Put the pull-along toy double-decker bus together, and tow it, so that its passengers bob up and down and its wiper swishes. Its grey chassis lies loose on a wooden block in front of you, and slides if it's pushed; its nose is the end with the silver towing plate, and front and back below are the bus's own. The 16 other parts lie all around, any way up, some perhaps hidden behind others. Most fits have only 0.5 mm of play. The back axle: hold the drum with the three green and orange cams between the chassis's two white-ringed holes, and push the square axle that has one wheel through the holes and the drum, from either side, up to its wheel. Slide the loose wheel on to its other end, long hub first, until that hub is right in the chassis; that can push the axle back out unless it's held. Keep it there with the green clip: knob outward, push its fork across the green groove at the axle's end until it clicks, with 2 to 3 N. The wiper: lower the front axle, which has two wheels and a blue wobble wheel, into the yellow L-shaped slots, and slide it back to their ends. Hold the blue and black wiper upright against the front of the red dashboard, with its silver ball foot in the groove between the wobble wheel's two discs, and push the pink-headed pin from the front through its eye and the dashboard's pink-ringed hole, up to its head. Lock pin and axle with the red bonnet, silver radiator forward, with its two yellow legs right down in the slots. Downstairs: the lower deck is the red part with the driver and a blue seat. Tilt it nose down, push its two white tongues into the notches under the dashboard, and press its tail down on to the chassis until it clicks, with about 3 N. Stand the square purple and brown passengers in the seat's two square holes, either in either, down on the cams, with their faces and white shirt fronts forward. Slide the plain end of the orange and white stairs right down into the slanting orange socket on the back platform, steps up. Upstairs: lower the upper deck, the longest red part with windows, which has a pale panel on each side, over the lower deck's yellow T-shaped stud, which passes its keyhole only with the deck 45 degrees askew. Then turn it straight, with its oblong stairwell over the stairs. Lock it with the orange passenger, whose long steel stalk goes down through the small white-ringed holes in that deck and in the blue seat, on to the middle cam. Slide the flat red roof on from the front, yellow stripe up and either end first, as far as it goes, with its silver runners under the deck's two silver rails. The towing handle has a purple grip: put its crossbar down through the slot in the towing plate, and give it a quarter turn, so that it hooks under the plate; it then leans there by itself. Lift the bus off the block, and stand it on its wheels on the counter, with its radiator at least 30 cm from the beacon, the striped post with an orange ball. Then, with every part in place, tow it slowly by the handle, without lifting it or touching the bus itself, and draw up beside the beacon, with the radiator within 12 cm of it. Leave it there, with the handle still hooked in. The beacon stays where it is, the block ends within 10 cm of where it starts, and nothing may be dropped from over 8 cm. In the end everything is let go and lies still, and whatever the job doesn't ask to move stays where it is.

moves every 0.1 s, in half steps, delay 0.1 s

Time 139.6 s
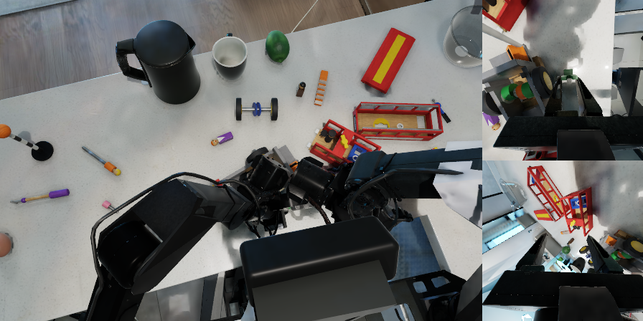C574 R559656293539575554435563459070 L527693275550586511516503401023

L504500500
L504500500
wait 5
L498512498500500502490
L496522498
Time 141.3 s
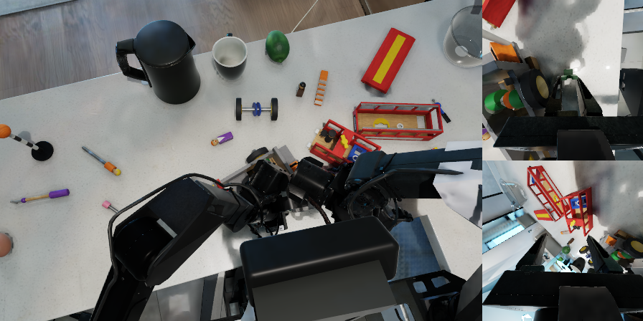C574 R559656293539575554435563459070 L528699275550586512516504401023

L494512499
L494504501
L494504501
L494504499
L494504501
L494504501
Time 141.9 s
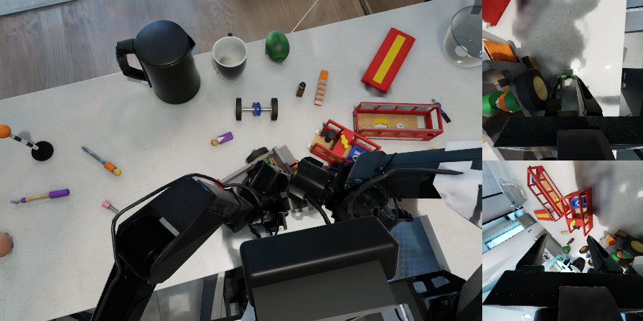C574 R559656293539575554435563459070 L528700275550586511516504401023

L494504499
L494504499
L496504500
L496504500
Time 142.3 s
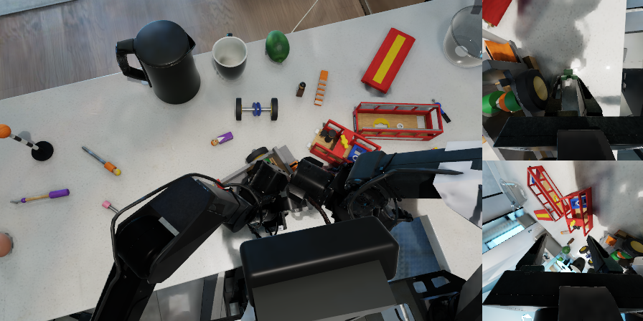C574 R559656293539575554435563459070 L528700275551585512516504401023

L496504500
L498504500
L498502500
L498502500
L498504500
L498502500
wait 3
R498500500502502500500 L498502500498500502520
R496500502 L500500502498500502520
R496502502 L502500504500500500517
L502502504
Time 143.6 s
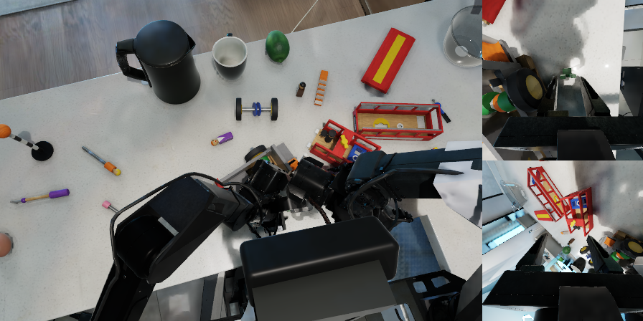C574 R559656293539575554434563459070 L527700274550586510515502401039

L486476500
L470450496
L474446497
L487428505505500495500
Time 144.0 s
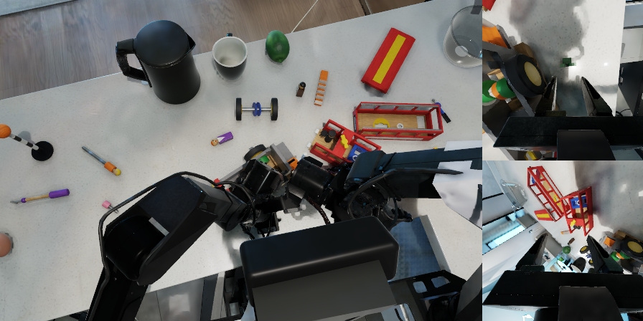C574 R559656293539575554434563459070 L522698274548587509516501401041

L487420507505502495500
L483416506503502494500
L472424515505502495500
L456438517505502495500
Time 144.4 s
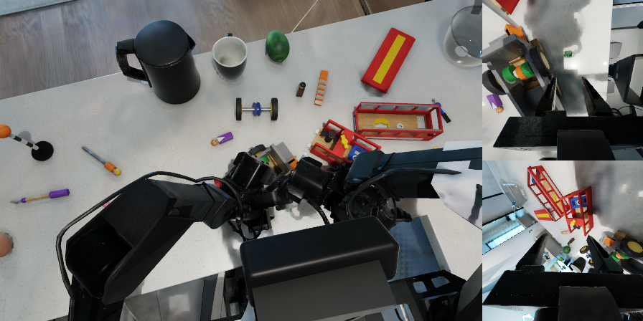C574 R559656293539575554434564460070 L516687274548588509516501401042

L445446520
L466460514
R489516495495506507494 L464464512
R477534489488510515494 L452466510
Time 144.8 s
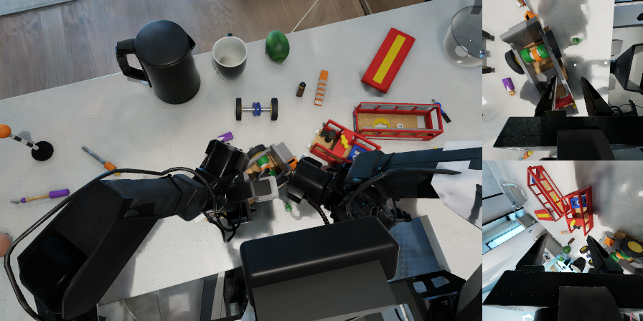C574 R558657293539576553432562460068 L505680277548587509516501401042

R471544488484510518500 L436464514502500498500
R483528494491508511500 L462468516
R483526494491508511494 L461472507505500495500
R475534489488510515494 L450472500505502495500
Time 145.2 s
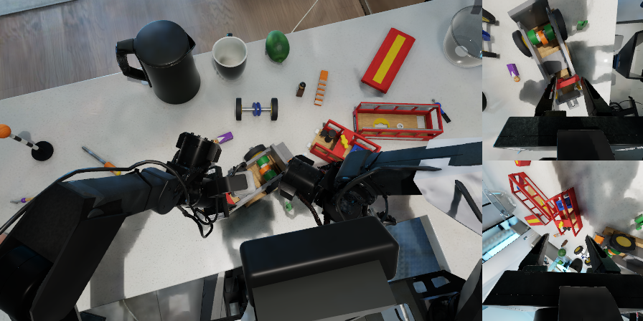C574 R554663291534583545426553459064 L495677279547588509516501401042

R471540488486512516500 L434470498
R483528492491508509500 L461472503505500495500
R481528492491508509494 L464496502505500495500
R471534486486510514494 L456518499507502495500
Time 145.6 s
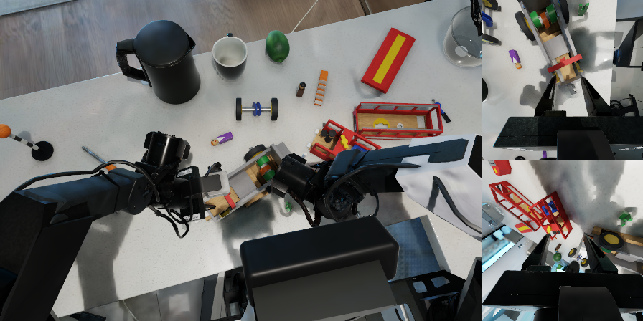C574 R549669288528589536419542460058 L484675278548587509516501401042

R467540486484510516500 L446530496
R464544484481514520493 L472514499
R456550479479518522493 L496498502
R471534488486510514500 L509488507504502497500
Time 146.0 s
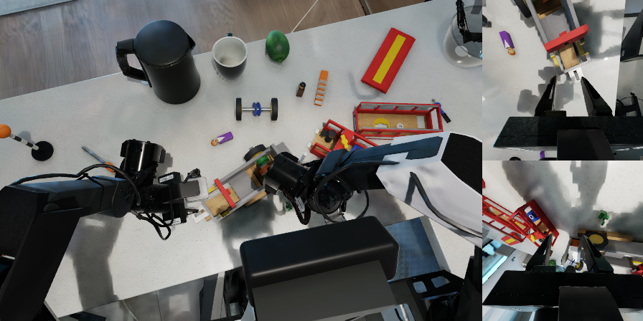C574 R541677284519596523411526463050 L475681277548587509517500401042

R475530489487508510493 L513486508506502497500
R471530486486512514494 L513486508507502495500
R469530488486512514500 L509488505504502497500
R485522492491506507500 L506494501
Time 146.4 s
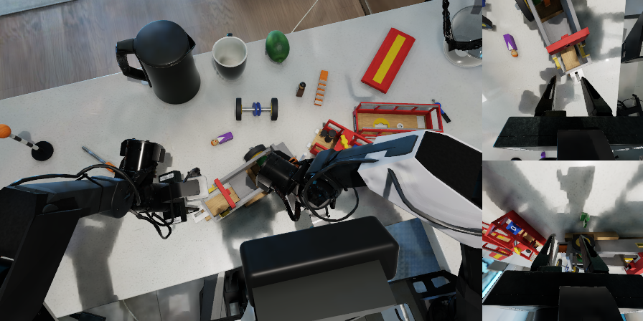C574 R535683281510599512407514467042 L475680278549586510517502401042

R487516494493506505493 L504496500
R485514494491506509493
R485514494491506509500
R490512497493506505500
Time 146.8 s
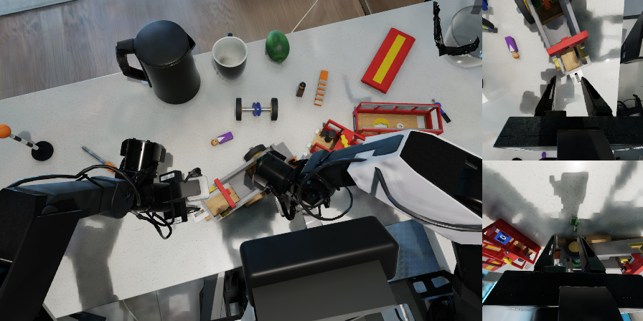C574 R532686279505600506405507470036 L476679278550586511517503401042

R490510497495504505500
R490510497495504505500
R490510497495506505500
R493512495494506503500
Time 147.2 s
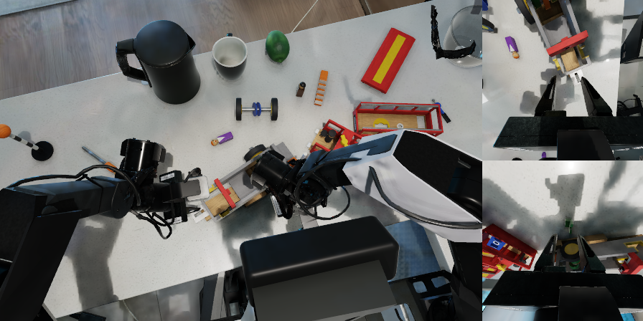C574 R529688278502600502404502472036 L476679278550586511517503401042

R496508500
R500504502
hold
hold
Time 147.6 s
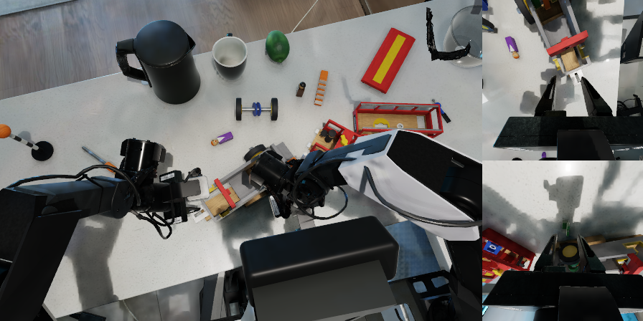C574 R528689277501600500404501474036 L476679278550586511517503401042

hold
hold
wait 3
R502496498500516500500
R506494497498532500500
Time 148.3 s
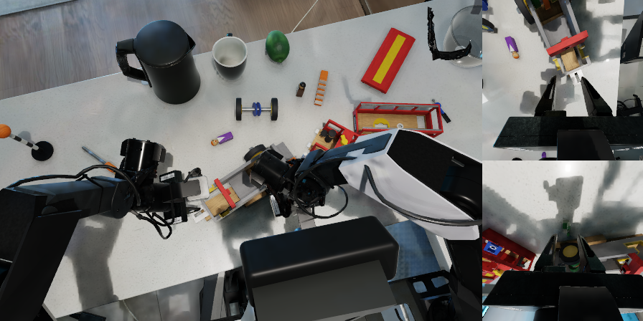C574 R528689278501600500403501477036 L476679278550586511516503401042

R500492496500536500500
R494490497500536502500
R492488499502534502500
R496488500502536500500
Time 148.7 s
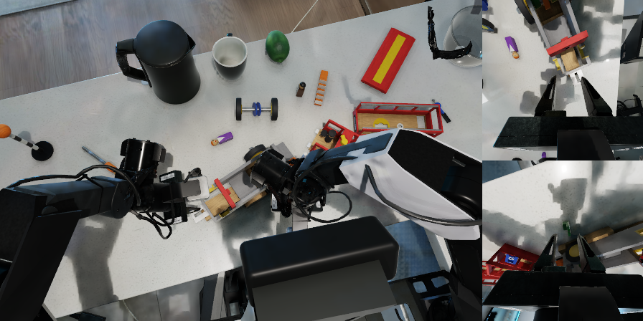C574 R529689277501600499400501504036 L476679278550586511516503401042

R496488498500536500500
R496490498500536500500
R494488499502536502500
R496488500502536502500
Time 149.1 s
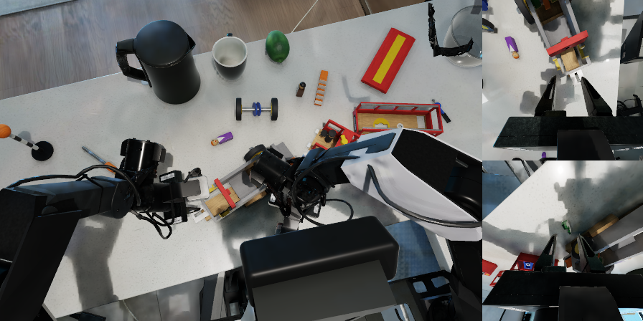C574 R529688277501600499405501532036 L476679278550586511516503401042

R496488498500536502505
R496490498500536500505
R496490498500536500500
R494490497500534500500
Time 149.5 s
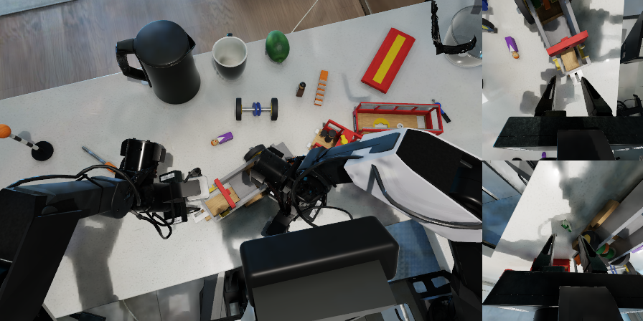C574 R529686277500600499418501557040 L476679278550586511516503401042

R496490498500534500500
R496490498502536502500
R496490498502536502500
R496488498502536502500
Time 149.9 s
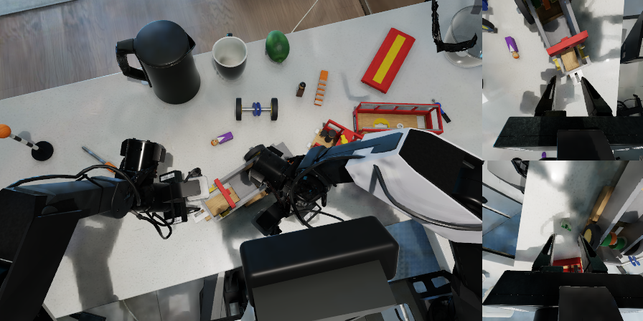C574 R528685277500600499437501578040 L476679278550586511516503401042

R498490498500536500500
R498490498500536500500
R498490498500536500500
R496490498500536500500
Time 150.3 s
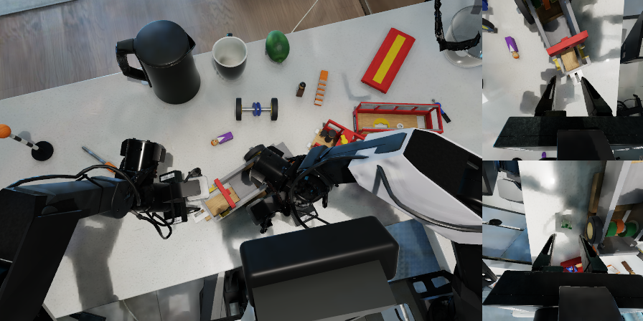C574 R529684276500600498462501592040 L476679278550586511516503401042

R496492498500520502500
R496494498
R496494498
R496496498
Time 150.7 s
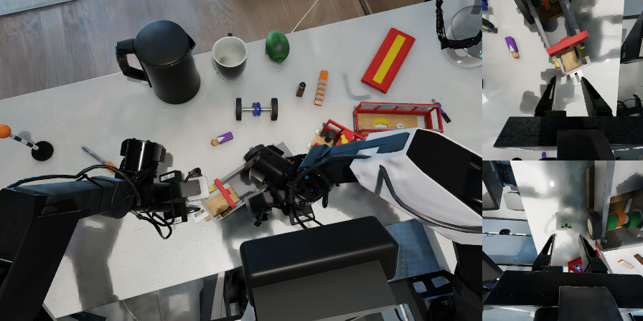C574 R528683276499600498474501597040 L476679278550586511516503401042

R498496498
R498496498
R498496500
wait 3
R504524498502500498500
R506542499502500496500
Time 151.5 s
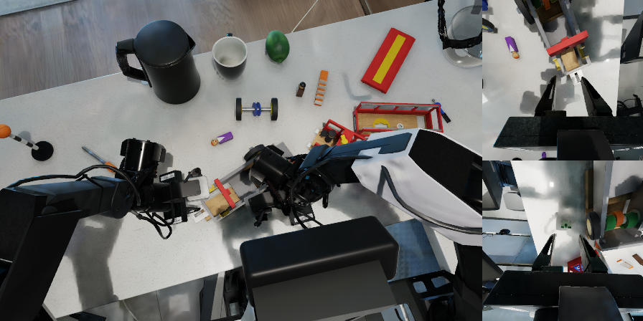C574 R528683276498600499474500596040 L476679278550586511516503401042

R510548499501500494500
R510548497499500494500
R510538501
R508530503
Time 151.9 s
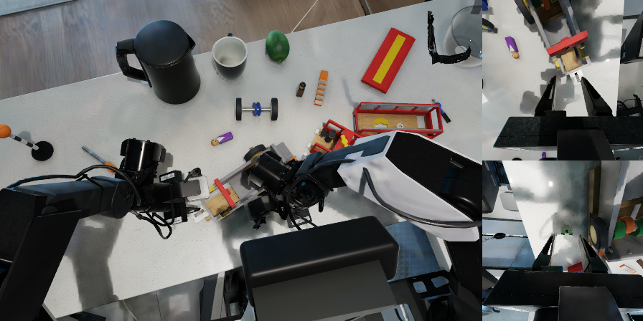C574 R528691276499600500473500596040 L476679278550586511516503401042

R508526503
R506524503
R508518501
R506518501
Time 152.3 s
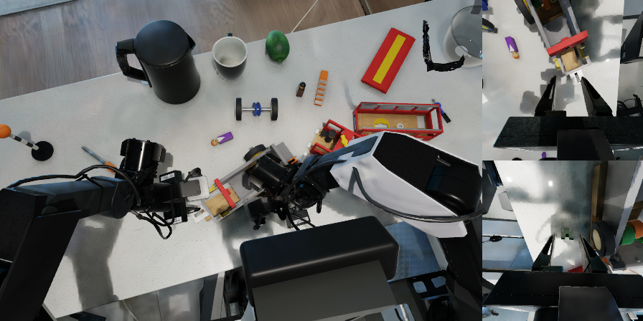C574 R528694276499600500473500596040 L476679278550586511516503401042

R506518501
R506522501
R506516501500502498460
R506510503500502498460
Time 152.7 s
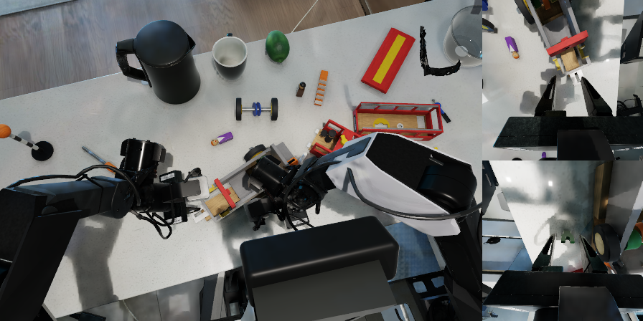C574 R528696276499600500473500596033 L476679278550586511516503401042

R506506503500502498475
R506504503500502498478
R506504503500500498478
R506504503500500498478
R506504503
R506504503
R504504502
R504504500
R504504500
R504504500
R504504500
R504504500
R504504500
R504504500
R504504500
R504504500
R504504500
R498474502500500502490 L502488502493494495500
R494444503502500504490 L503476506485488488500
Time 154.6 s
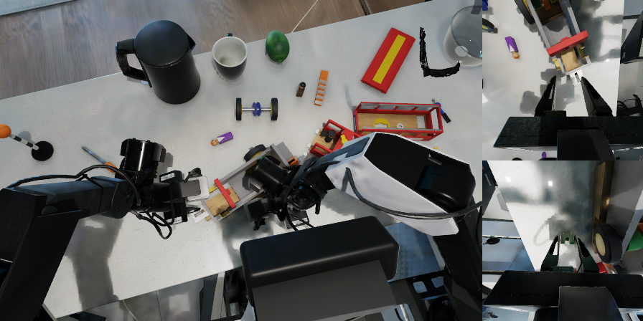C574 R529696276500600500473500596023 L476679277550586510517501401042

R483422504501498508490 L502468514484486486500
R460412515505496523490 L498470516482484486500
R449416518504490533490 L498472514480482485500
R456428515502490531490 L497478512483486488500
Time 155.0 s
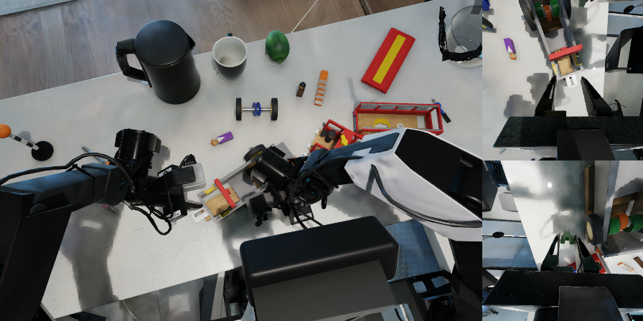C574 R527686278495600500472498596023 L478673278558581503524486404042

R454428517504492533490 L497478512483486488500
R452424516504490535490 L499474510479484487500
R458430515504492531490 L497478512481486488500
R458430515504492531490 L497476512481486488500
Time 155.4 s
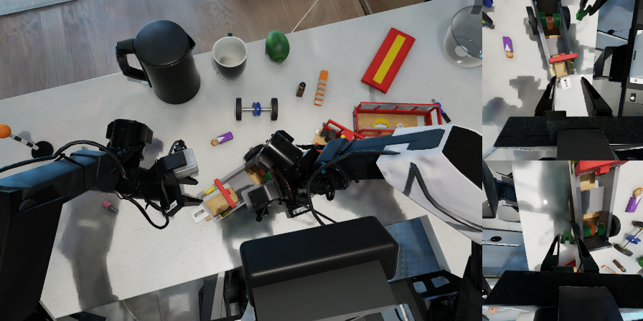C574 R520675281476597501467491594023 L478667279566575499531471409042

R456426515502488532490 L497476510479482487500
R460430513502490531490 L499478512483486488500
R460428517504492531490 L497476512483486488500
R456424515504490533490 L499474512480484485500
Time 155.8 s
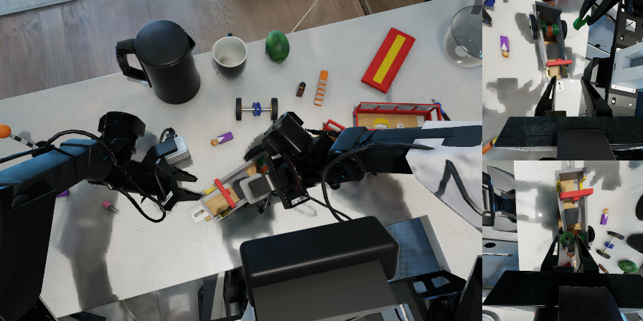C574 R514665283460591499463484592023 L479662280573568496536457417042

R460428513504492531490 L497478510483486488500
R460426513504490533490 L497478510481486488500
R458422513504488535490 L499474510478484485500
R464432514505492529490 L497478512483486490500
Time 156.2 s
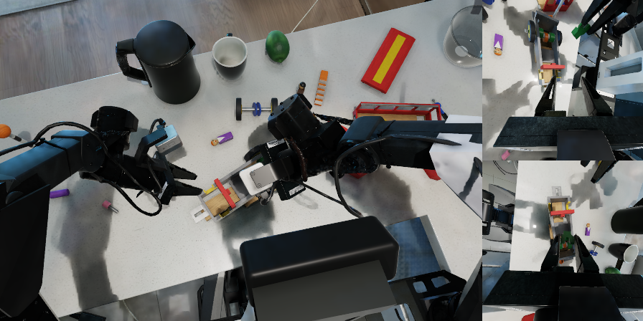C574 R507654286443582497461476589023 L480656281580560494538442428042

R468432512506488531490 L497476512481484488500
R469432506510484535490 L499468512474482483500
R473430511514484538490 L499462512472480481500
R477432507516482538490 L498462514474478481500
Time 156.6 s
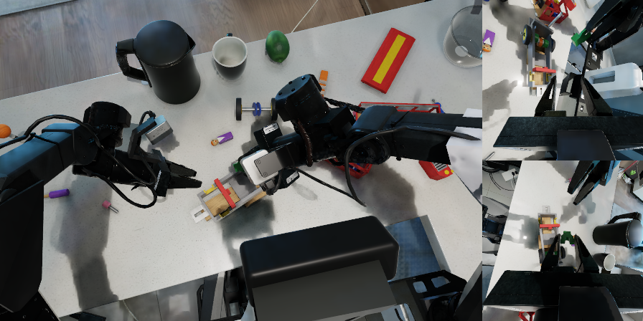C574 R501644289428569495460464584023 L480650283587549494538427443042

R485442506518482536490 L499464512474480481500
R489446505518482534490 L499464510474480481500
R492450503518482534490 L499464512472480481500
R492452503520482535490 L497462512474480481500
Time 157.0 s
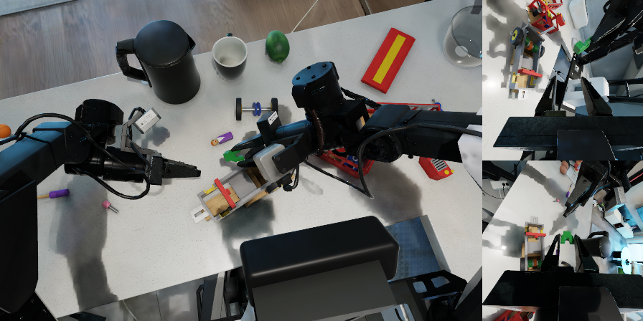C574 R498635292413549492461443573023 L481641285594533499531411467042

R494458501520482533490 L497464512474480481496
R496462502520482533490 L499462510474480481500
R498464502522482533490 L499462510474480481500
R498466500522482531490 L499462508476480481500
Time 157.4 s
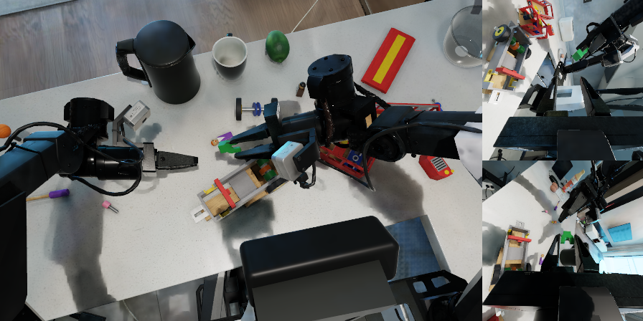C574 R497629293406533488467427560023 L482634288597522505522403488038

R498468498520482531490 L501462506476480481500
R500470498520482531490 L504462502478482481500
R500480496514488520490 L502476498491490489500
R500480496514488520490 L502478498489490489500
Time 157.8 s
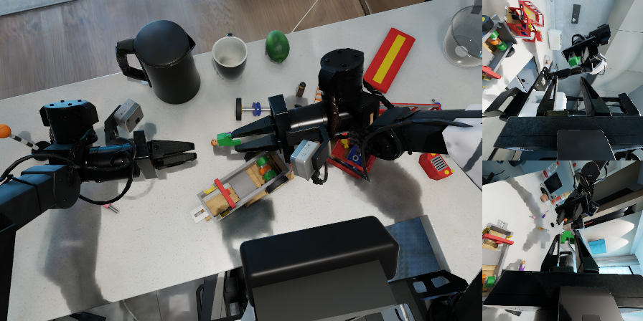C574 R497625295403517482476415546023 L482626290598511516510401508038

R499470494519484526490 L503470506476484483500
R500468500524482531490 L503464504476482481500
R500466500524482531490 L503462504478482481500
R498478500516488520490 L502480500489490489500
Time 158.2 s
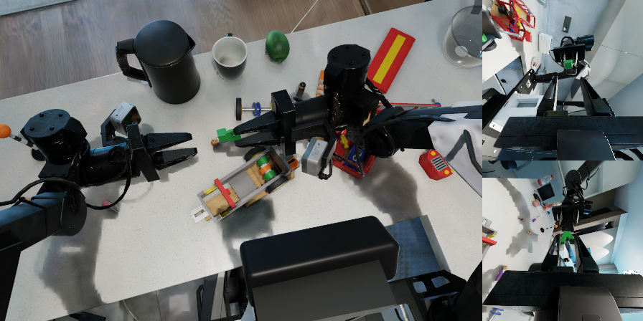C574 R497621295404503474488406533023 L482620292597503526496403526038

R497484496507494509490 L502494496
R497486492
R499484492
R499484490
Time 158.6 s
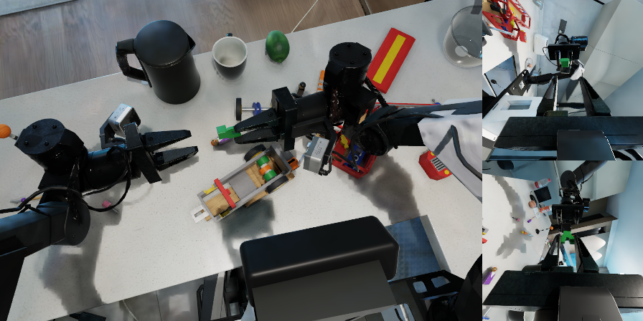C574 R497620296404500472492405529023 L482618291596500528492404527038

R499484490
R497488492
R499492494
R498494496
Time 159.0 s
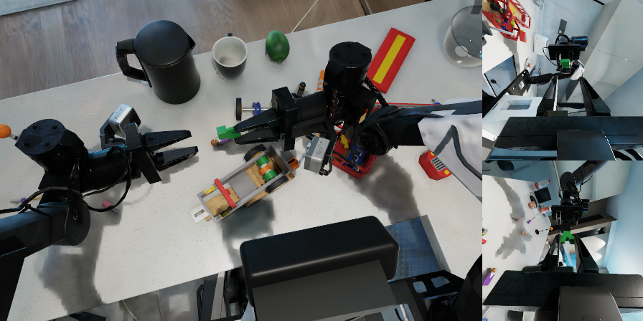C574 R497620296404499471492405529023 L482618291596500528492404527038

R498494498
R498496498
hold
hold
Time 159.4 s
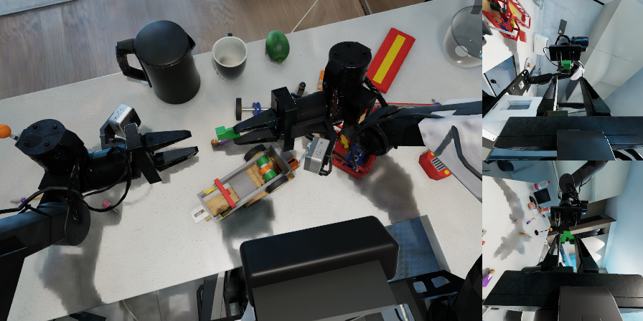C574 R497619295405499470492404528023 L482618291596500528492404528038

hold
L517504510
L532506518500500502500
L538506519
L525500511
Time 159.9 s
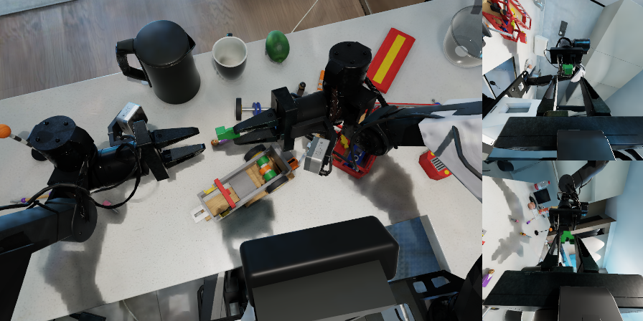C574 R497619295405499470492404528023 L487619294596501529493404528038

L521498507
L519500506
L519500506500500500500
L517500506
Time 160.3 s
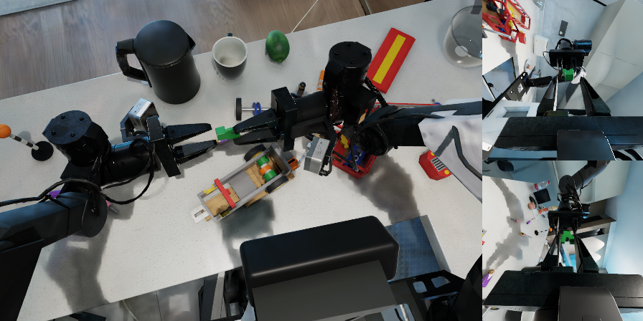C574 R497619295405499470492404528023 L491619295596501529493404529038

L513498506
L513498506
L513500506
L513500506
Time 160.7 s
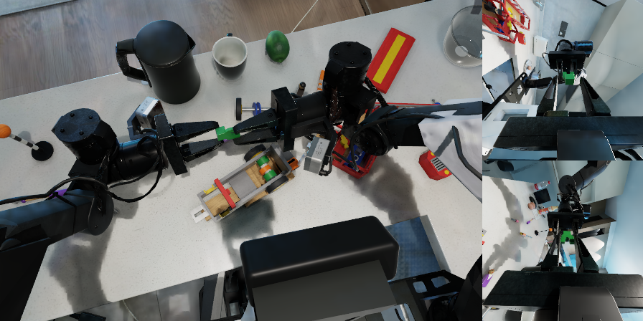C574 R497619295405499470492404528023 L493619295596501529493404528038

L507500505500500500462
L504498502500500500462
L502498502500500500476
L502500500500502502485
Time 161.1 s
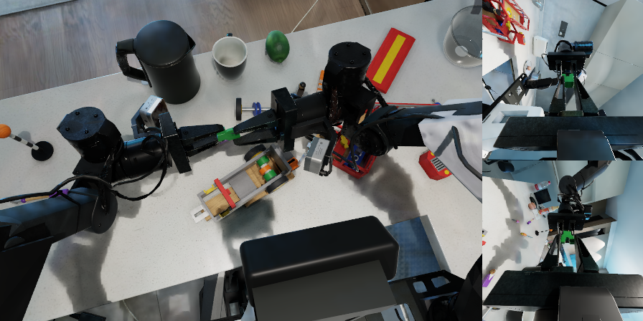C574 R497619295405499470492405529023 L494619296596501529493404528015

L502500500500502500486
L502500500500500500486
hold
hold
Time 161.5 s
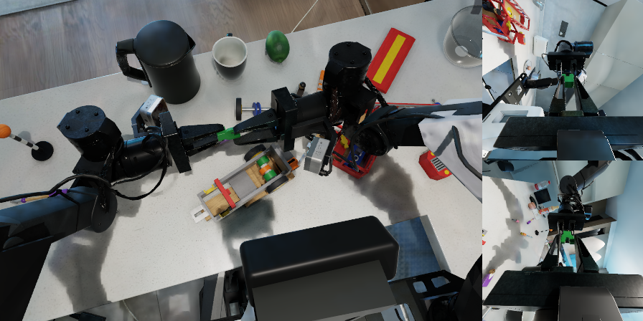C574 R497619295405499470492405529023 L494619296596502529493404529015

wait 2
R501498494500500500514
R499496490498500500512
R499496490498498500510
R502502496 L496502502
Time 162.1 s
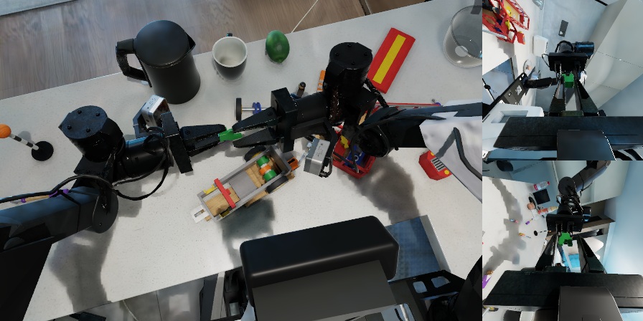C574 R497618294405498470493404528034 L495619296596501528493404529015

R531506512 L496502502
R558508521498502498500 L496500502
R559508527498506496500
R549512532489518493518
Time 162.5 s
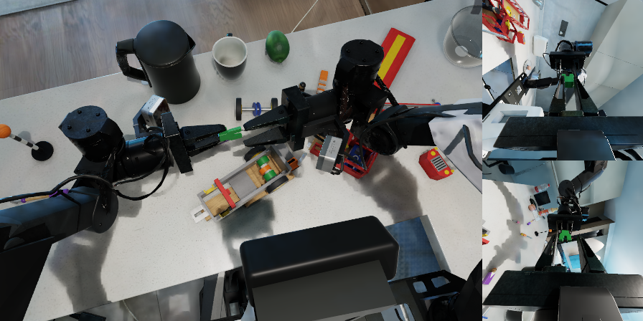C574 R502618296405498469493404528034 L495619296596501528493404528015

R544516537479528491518
R536524533475532491530
R528528521475530491521
R520536504473526491511
